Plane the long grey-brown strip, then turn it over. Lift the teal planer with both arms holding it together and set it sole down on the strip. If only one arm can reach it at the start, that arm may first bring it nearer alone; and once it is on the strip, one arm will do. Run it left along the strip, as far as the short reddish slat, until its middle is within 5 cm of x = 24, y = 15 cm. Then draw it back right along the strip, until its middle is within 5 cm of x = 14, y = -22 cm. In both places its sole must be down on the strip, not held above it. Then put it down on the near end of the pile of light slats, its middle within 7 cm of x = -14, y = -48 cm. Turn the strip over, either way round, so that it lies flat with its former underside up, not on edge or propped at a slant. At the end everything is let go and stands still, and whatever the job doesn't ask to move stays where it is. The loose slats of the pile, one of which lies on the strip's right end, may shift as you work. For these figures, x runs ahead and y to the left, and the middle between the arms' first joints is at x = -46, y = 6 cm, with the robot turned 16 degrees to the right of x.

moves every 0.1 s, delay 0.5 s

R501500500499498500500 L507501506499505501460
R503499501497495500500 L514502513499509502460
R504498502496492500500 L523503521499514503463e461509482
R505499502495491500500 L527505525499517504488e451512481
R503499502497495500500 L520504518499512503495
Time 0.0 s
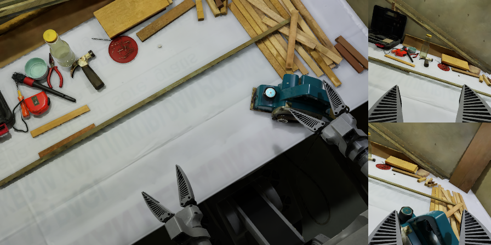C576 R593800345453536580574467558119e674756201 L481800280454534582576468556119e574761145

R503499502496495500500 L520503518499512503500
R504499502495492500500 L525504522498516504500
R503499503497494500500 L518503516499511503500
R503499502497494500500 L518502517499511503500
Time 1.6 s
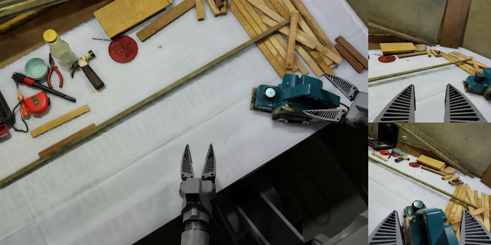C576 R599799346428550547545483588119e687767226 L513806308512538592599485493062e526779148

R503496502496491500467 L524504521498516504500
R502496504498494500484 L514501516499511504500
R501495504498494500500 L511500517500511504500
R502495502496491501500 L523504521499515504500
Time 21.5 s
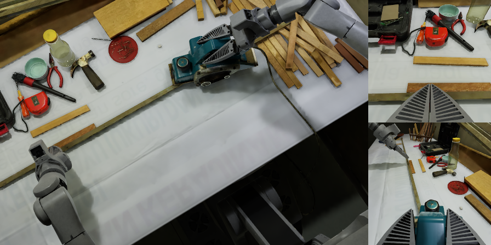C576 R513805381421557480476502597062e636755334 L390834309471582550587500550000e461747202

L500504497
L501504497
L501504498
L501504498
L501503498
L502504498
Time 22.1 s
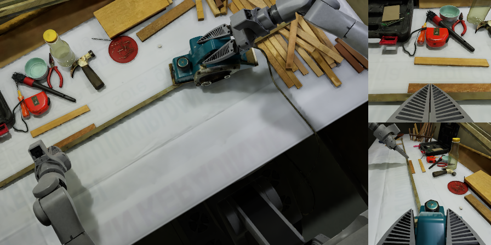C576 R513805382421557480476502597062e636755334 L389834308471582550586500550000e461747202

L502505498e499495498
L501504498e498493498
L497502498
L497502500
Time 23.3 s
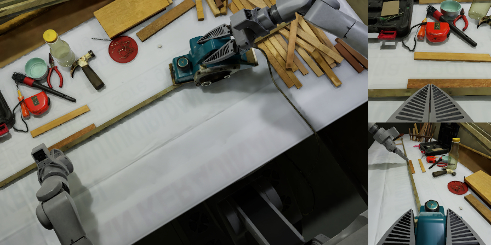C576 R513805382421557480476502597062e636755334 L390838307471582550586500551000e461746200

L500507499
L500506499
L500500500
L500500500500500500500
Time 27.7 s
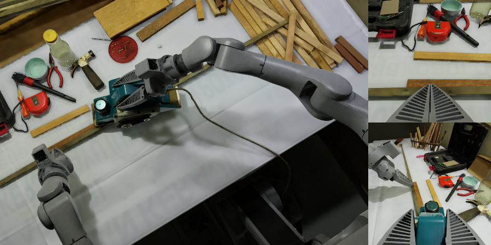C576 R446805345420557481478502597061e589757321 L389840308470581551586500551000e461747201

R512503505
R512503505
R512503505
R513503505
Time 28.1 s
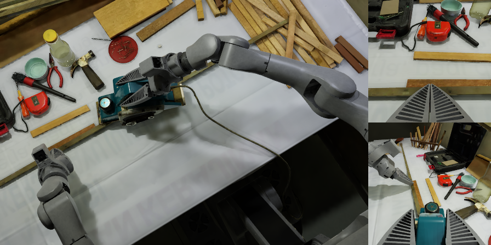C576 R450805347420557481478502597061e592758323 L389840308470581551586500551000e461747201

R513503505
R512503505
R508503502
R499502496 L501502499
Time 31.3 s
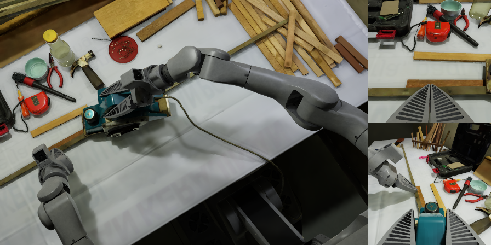C576 R437806337420557480478503597061e578754313 L389840308470581551586500551000e461747201

R500502497 L501503498
R500502497 L501503498
R500504497 L501503498
R500507498 L501503498
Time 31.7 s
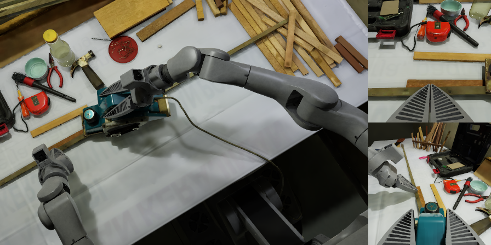C576 R436805337420557480478503597061e578754313 L389840308470581551586500551000e461747201

R500507498 L501503498
R500505496 L501503498
R501505496 L501503498
R501505496 L501503498
R501505497 L501503498
R501505498 L501503498
R501505498 L501503498
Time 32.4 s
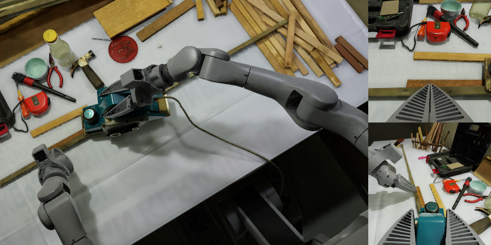C576 R436806337420557480478503597061e578754313 L389840308470581551586500551000e461747201

R501505498 L501503498
R501507498 L501503498
R501509498 L501503498
R501508498 L501503498
R501507498 L501503498
R502506497 L501503498
R502506497 L501503498
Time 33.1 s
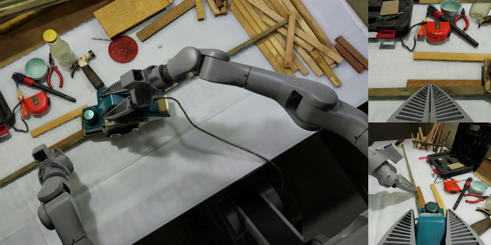C576 R436806337420557480477502597061e578754313 L389840308470581551586500551000e461747201

R502506498e497499498 L501503498
R502506499 L501503498
R502506499 L501503498
R502506499 L501503498
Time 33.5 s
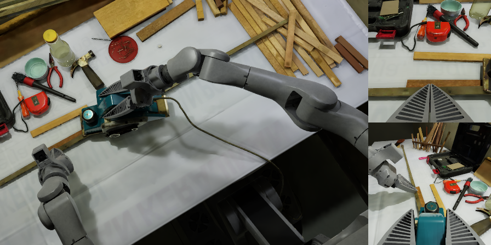C576 R436806337420556480477502597061e578754312 L389840308470581551586500551000e461747201

R502506499 L501503498
R502506498 L501503498
R508505502 L501503498
R513503506 L501503498
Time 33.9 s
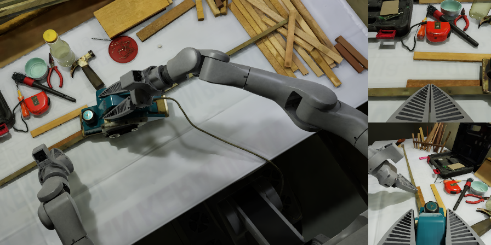C576 R436806337420556480477502597061e578755312 L389840308470581551586500551000e461747201

R523503513 L501503498
R530503518 L501503498
R534502521 L501503498
R535502521 L501503498
R526502515 L501503498
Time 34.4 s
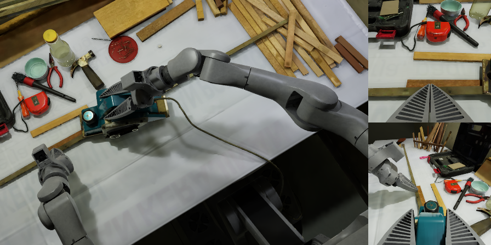C576 R438807337420557480476501597060e581756314 L389840308470581551586500551000e461747201

R525502515 L501503498
R529500517 L501503498
R525500515 L501503498
R526501516 L501503498
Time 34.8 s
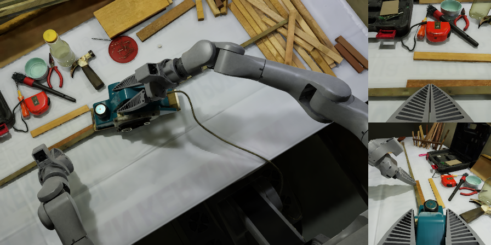C576 R450807344420557480476501597060e590760320 L389840308470581551586500551000e461747201

R530500516 L501503498
R525500515e515504504 L501503498
R525499517e514504503 L501503498
R529500516 L501503498
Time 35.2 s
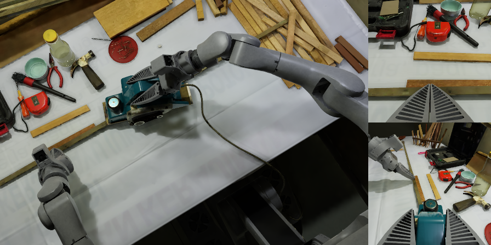C576 R459807350421557480477501597060e599762325 L389840308470581551586500551000e461747201

R525502513 L501503498
R525500517 L501503498
R529499517 L501503498
R524499515 L501503498
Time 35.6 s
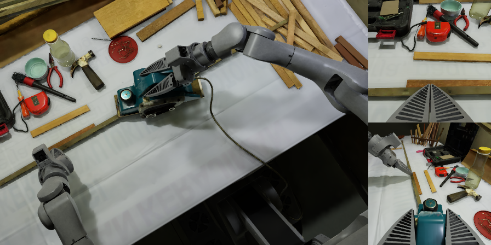C576 R469806356420557480477502597060e607763327 L389840308470581551586500551000e461747201

R524499516 L501503498
R528498517 L501503498
R524499515 L501503498
R525499516 L501503498
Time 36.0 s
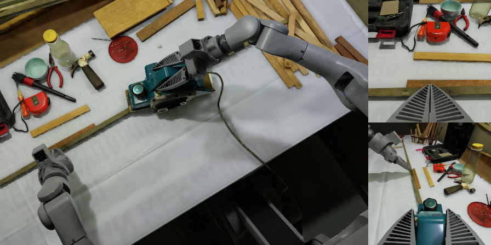C576 R480807361421558479476502597060e614763329 L389840308470581551586500550000e461747201

R529498517 L501503498
R525499515 L501503498
R525499517e509500500 L501503498
R527498516e510500500 L501503498
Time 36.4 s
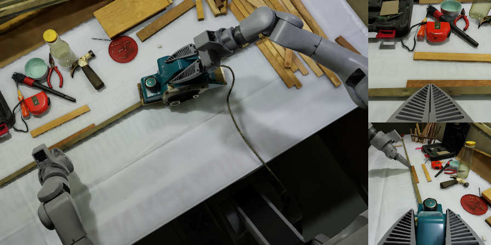C576 R490807368421558480477502597060e621763330 L389840308470581551586500550000e461747201

R524500515 L501503498
R521501513 L501503498
R519499512 L501503498
R517499512 L501503498
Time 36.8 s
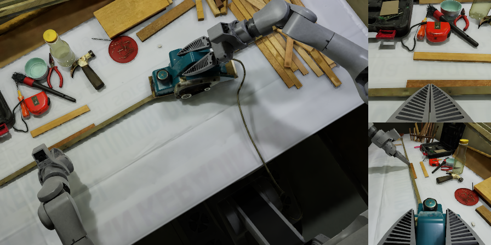C576 R499806373421557479476502597060e626762331 L389840308470581551586500550000e461747201

R513500509 L501503498
R511499507 L501503497
R510499507 L501503498
R508499506 L501503498
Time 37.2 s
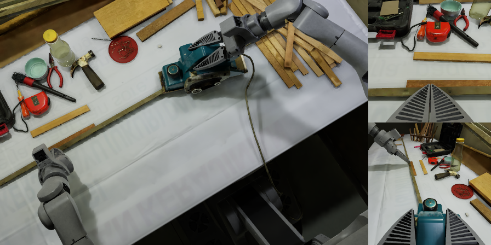C576 R508806378421557479476502597060e630762331 L389840308470581551586500550000e461747201

R507499506 L501503497
R507499506e504493504 L501503498
R507500505e505492504 L501503498
R505500506 L501503498
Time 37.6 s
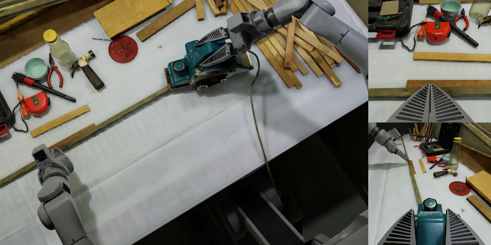C576 R512806380421557479476502597060e632762331 L389840308470581551586500550000e461747201

R503503505 L501503498
R502503503 L501503498
R501502502 L501503498
R501502502 L501503498
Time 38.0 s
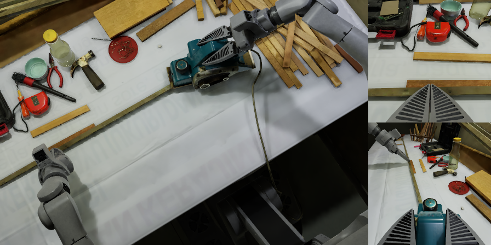C576 R513806381421557479476502597060e633761332 L389840308470581551586500550000e461747201

R501502501 L501503498
R501502501 L501503498
R502502502 L501503498
R501502502 L501503498
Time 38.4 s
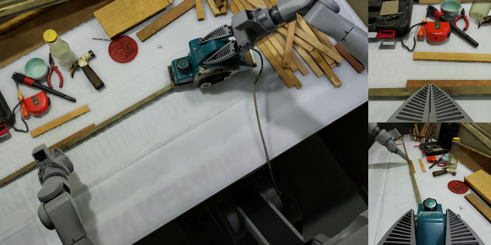C576 R514806382420557479476502597060e633760332 L389840308470581551586500550000e461747200

R501502501 L501503498
R503496502 L503493495500500500540
R504489503 L505484492500500500540
R507480505499504499490 L506472490500500500538
R507472505499505500490 L506464490499501501516
R509474507500509501490 L508463491499503502507
R511480508501512501490 L509464493498505502500
R511492504500509500490 L506476495498503501500
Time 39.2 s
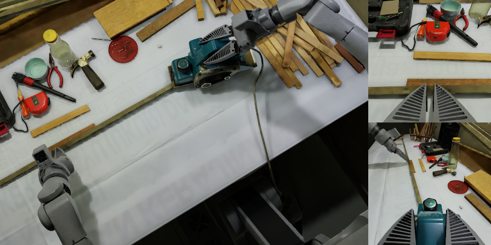C576 R515806382421558480476502597060e635759332 L391838307471581551586499550034e461746198

R512502501499509500490 L509479503498506502500
R511500503499512501490 L514478507497511503500e497478500
R512499504499514500490 L513479509497513504500e496477503
R512504502499513499490 L508477511497512505500
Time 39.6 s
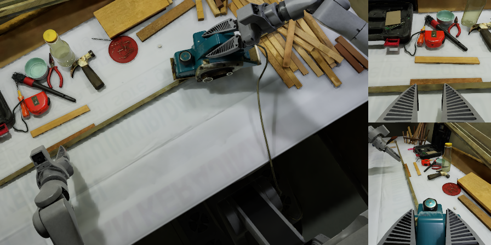C576 R517795385418556490488500599060e642758332 L394824303472581550588502547049e461741194

R511505502500513500490 L510481514497512505500
R510503502500512500490 L512482515498513504500
R510504501500512500490 L513483514498513504500
R509504502500512500490 L512482515498512504500
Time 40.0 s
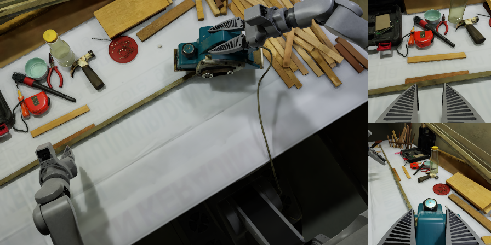C576 R520794386417555502503501600060e651759329 L401819304477584549594505535049e460735194

R508503502500511500490 L512483516497513504500
R507503502500511500490 L512483516497513504500
R507501503500512500490 L514481519498513504500
R507501504501511500490 L514482518498513504500
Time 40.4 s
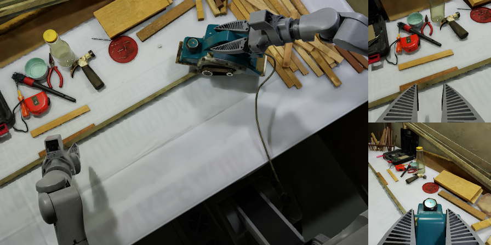C576 R523794388418555518522501598060e657761325 L407816307482586548598511517049e459730197

R506501502501511501490 L515483518498513504500
R507500502500511501490e498515490 L515483517498513504500
R512500501500512501490 L516484517498514504500
R517501500501512501490 L515485517498514504500
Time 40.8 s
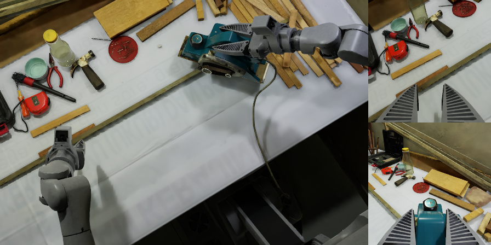C576 R526794389422554532538501592060e660764321 L412813311486589544599516498049e458726201

R527503497501511500490 L515485516498513503500
R533500498501511501490 L515486516497513503500
R524500501501508500490 L509489512499508503500
R526504500501507499490 L509488512500508502500
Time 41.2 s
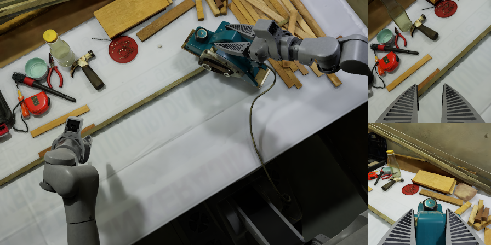C576 R530793391428553545553501585060e662768317 L418809315490591541596520479049e457723206

R532500497501507500490 L512490511498511503500
R526500500502506500490 L510491510498509502500
R527506499501506499490e516501482 L511490511498509502500
R531503497500506500490e517503478 L512490512497511503500
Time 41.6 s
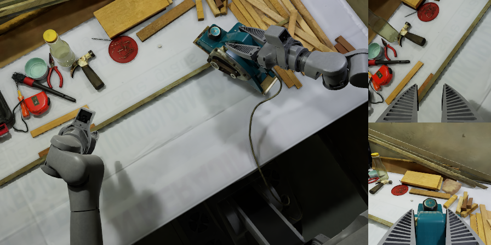C576 R540794390435552555565501576060e668769312 L424806320493592538590522464049e457721210

R537502499501508500490 L516488515497513504500e501484515
R537507495500508500490 L516487515497514504500e502481515
R536508493500508500490 L514481517498513503500
R538507495500508500490 L513483516498513503500
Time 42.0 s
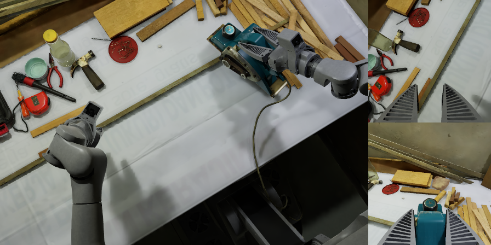C576 R550794388439552560570501571060e675768305 L428804322495594535585523452049e457718214

R525505497500505499490 L510491511499509502500
R527506498501506499490 L510492510499508502500e503484510
R534502498501507499490 L512493509497510503500e505480513
R530502500501506499490 L509484513500509503500
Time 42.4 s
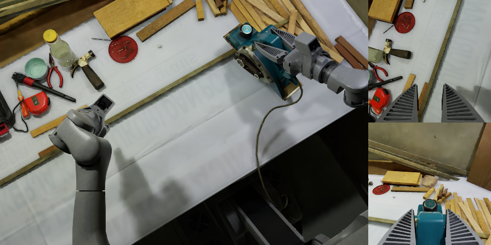C576 R564793388445551567578501563060e681770296 L434802326497595530574522436049e457714220

R530505499501506498490 L509486512500508502500
R534503497501507499490 L510493508498508502500
R531502500501507499490 L508494508498506502500e505485511
R532503500501507498490 L507495507499505501500e506482509
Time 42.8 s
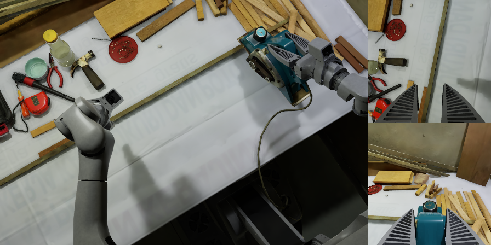C576 R576793387451550571583502556059e684773287 L439801328497597525564521426049e458710225

R535501498502507499490 L506488510501506501500
R530501500502506499490 L505489509501505501500
R531503499501507499490 L503496504
R534501498501507499490 L502498502e504487503
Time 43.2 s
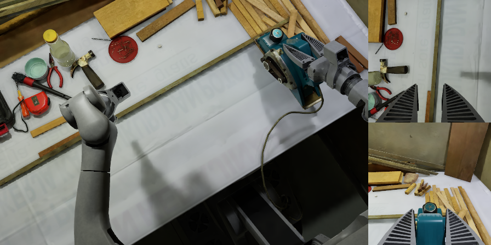C576 R587794387458550576588502548059e686775277 L442799331497598522556520420049e460706229

R531500501501506498490 L501499501e505485502
R531503501501507498490 L500490506
R530504498501507499490 L501492505
R531503500501507499490 L502498502
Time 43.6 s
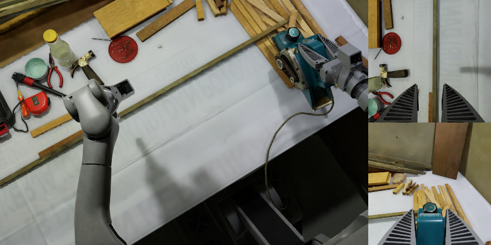C576 R598794385464549579591502541059e687776268 L444797333497597522552521417049e461702231

R525504502502505499490 L503499502e504489502
R517506502502503499490 L503499502e505487503
R513507501501503500490 L501491506
R510506500 L502493506
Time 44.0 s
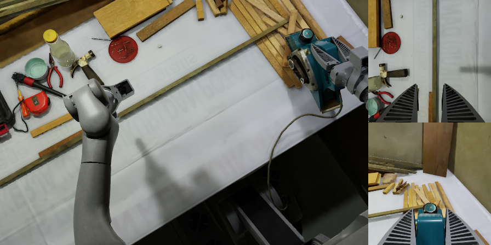C576 R609796385471549582595502532059e688777260 L443796333497597522552521417049e462698232

R508502501 L502498503
R507502502501502499490 L502499502
R506502503e496503495 L503499502e505490503
R506502503 L503499502e505488503
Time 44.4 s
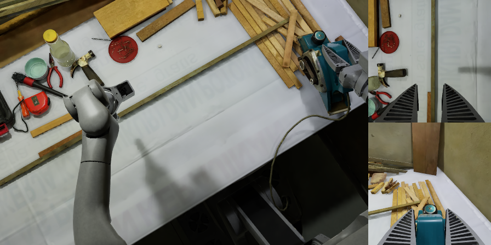C576 R617799385476549584596501527059e688777253 L443797333497598522552520417049e463696233

R505502503 L501491506
R504503502 L502494505
R504502501502501499490 L503499502
R503500502 L503499502
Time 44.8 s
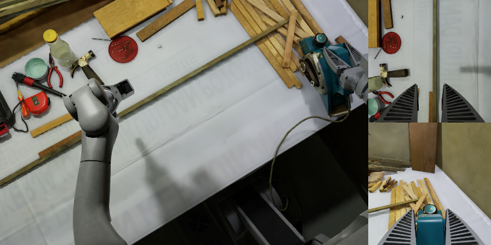C576 R619801384477549584597502525059e687777250 L443799332497598521552519417049e464695233

R502499501 L503499502e503494502
R502499501 L503499502e503494502
R501498501 L502494505
R501498501 L502496504
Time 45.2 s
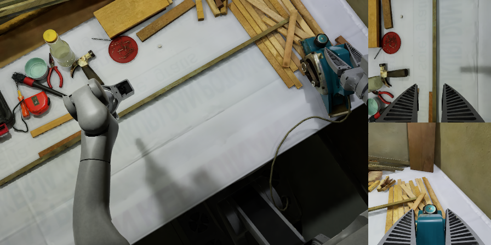C576 R620802385478549585597502524059e687778248 L443797333497597522551521417049e465692234

R502499501 L503498503
R501499501 L503498503
R501498501 L503498503
R501498501 L503498502
